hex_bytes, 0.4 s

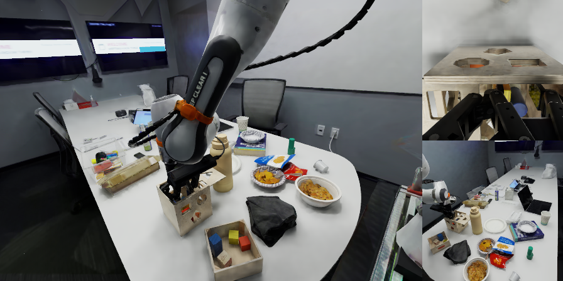R -126 427 460, 0 100 0, -79 0 -61, 36. Camera 542, -4 42 91, 100 9 0

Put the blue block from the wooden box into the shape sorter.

8AF7D95AD8017F75F7973
